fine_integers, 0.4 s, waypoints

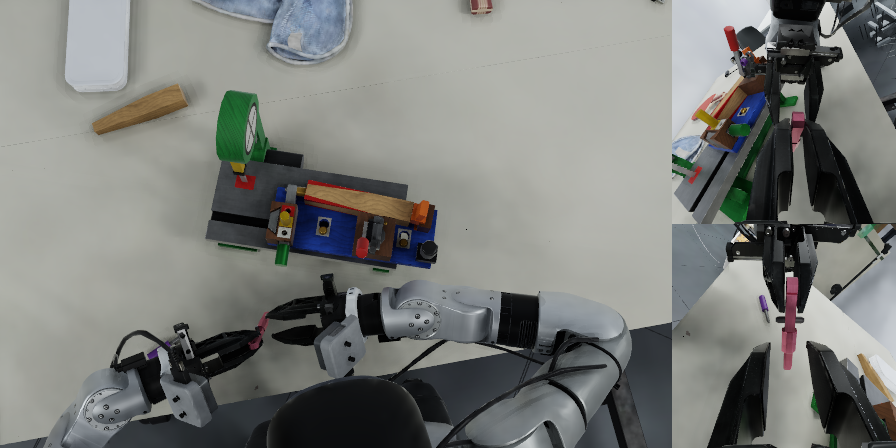R 188 55 93, 13 96 -26, 80 5 60, 23. L 174 88 110, 18 -97 -16, -81 -6 -58, 7. Camera 81 8 926, 25 -5 -97, -21 -98 0
18810,5523,9319,-10771,-18974,-15592,2319,17449,8788,10995,11168,-17660,16494,665

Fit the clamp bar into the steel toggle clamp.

18268,1197,9935,-10898,-18835,-15533,2362,17462,8555,10964,11232,-17571,16540,0
